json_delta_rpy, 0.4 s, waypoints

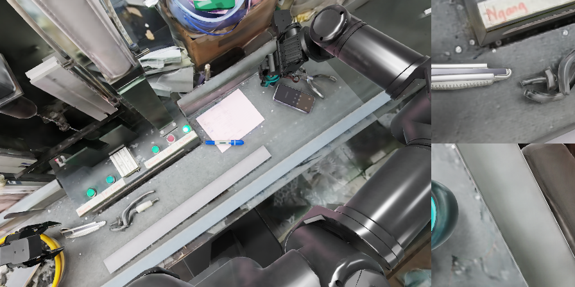R 404 -533 80, 16 -8 -98, -45 -89 0, 63. L 330 324 91, -9 -27 -96, -95 32 0, 62. Camera 192 -151 758, 17 -11 -98, -56 -83 0

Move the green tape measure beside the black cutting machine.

{"right": {"position": {"x": -86.1, "y": 118.2, "z": -1.6}, "rotation": {"roll": -0.1, "pitch": 0.1, "yaw": 2.7}, "grip": 0.43}, "left": {"position": {"x": 0.0, "y": 0.2, "z": 0.0}, "rotation": {"roll": 0.1, "pitch": 0.1, "yaw": 0.1}}}
